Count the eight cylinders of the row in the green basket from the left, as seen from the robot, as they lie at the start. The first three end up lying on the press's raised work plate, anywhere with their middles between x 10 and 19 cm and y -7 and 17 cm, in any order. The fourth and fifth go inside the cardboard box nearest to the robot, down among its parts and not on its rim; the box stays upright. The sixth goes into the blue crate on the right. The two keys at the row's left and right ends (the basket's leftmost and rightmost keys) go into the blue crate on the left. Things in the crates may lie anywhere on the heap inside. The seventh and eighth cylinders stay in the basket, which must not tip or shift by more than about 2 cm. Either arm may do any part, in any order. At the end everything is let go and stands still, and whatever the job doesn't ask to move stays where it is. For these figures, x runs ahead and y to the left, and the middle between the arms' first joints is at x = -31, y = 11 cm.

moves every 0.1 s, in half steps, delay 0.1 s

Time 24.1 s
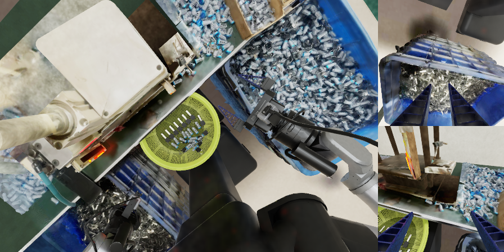C600 R528653252419529550552498585104e619590175 L440698133497600493586500450031e408601092

L506490515
hold
hold
hold
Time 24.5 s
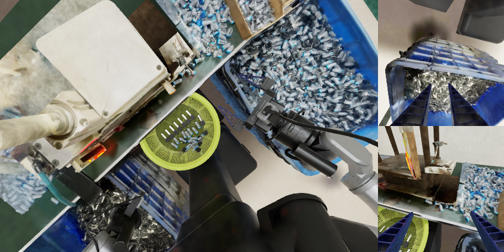C600 R528653252419529550552498585104e619590175 L441696136496600494585500447031e408604097

L505504516502502497500e498506509
L526512558507510488500e500526533
L556520611513520480500e503550565
L583518655519528472500e511564594
L607506673523532467500e520562611
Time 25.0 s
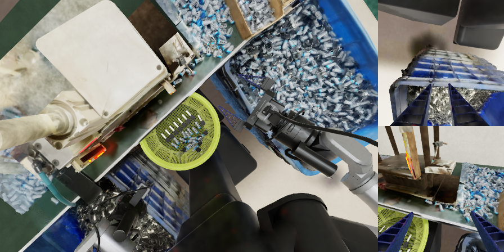C600 R528653252419529550552498585104e619590175 L453699155511599501575493435031e409611108

L617490673524532468500e529552616
L620476656523530470500e536542611
L601472621518524476500e534528590
L564480574511514486500e523514556
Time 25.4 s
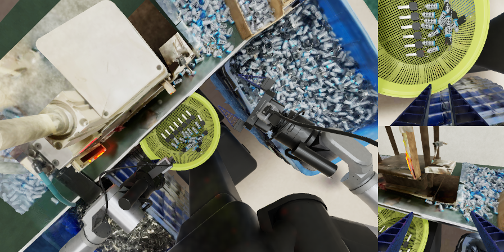C600 R528653252419529550552498585104e619590175 L475696183531594511559489420031e414619126

L522492530504504495500e509504522
L500498507
hold
hold
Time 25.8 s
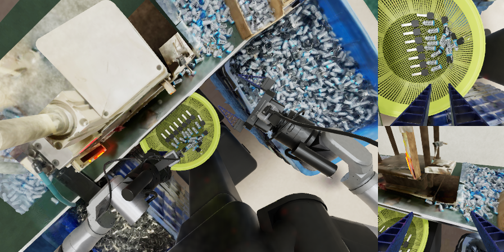C600 R528653252419529550552498585104e619590175 L481694190536593512555489417031e417621133

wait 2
L505504506501500498500e503504502
L520514520504504495500e511512511
L542526537506508489500e526522525
L558540550507510488500e539530535
L569550558508510486500e551534542
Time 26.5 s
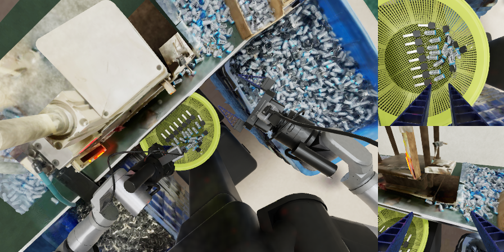C600 R528653252419529550552498585104e619590175 L488698198542590514550490414031e422625137

L577554564511512486500e559534545
L578554563511512489500e566532546
L577552557512512491500e568528542
L571548549512510491500e565524537
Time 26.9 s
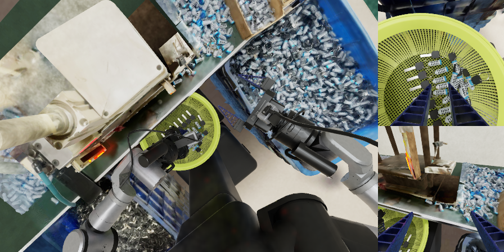C600 R528653252419529550552498585104e619590175 L504708211551584518540495409031e434631146

L559542541511508496500e556518528
L542532527508506499500e544512521
L526520515506504499500e529506512
L509512505e510504503
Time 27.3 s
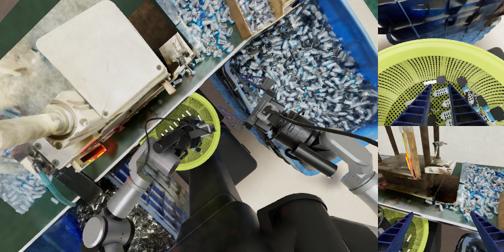C600 R528653252419529550552498585104e619590175 L513713218554581521536500407031e443633151

L503504500
hold
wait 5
L506504499
L508506499
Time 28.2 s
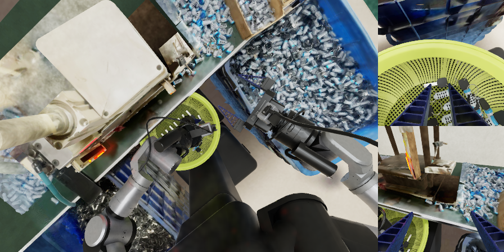C600 R528653252419529550552498585104e619590175 L514714218554581521536500407031e444634152

L510508500500502500500
L506506502
L504508501
L504510501500502500500e500490513
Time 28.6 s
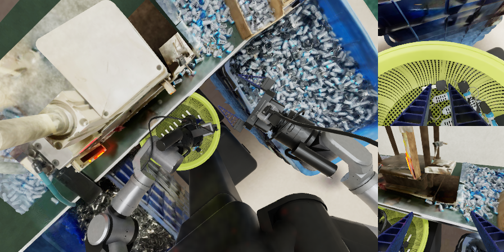C600 R528653252419529550552498585104e619590175 L516716218554581521535500406031e445634153

L503508500e499488514
L498506503
L499508502
L499510502
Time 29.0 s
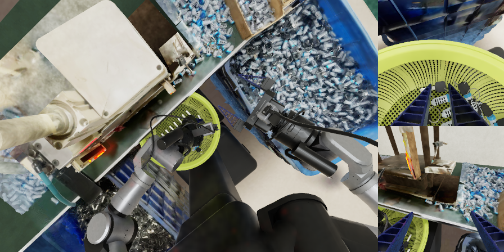C600 R528653252419529550552498585104e619590175 L516717218555581520534500406031e446633154

L500510500
L503510500
L503508500e500492510
L500508500e499490512
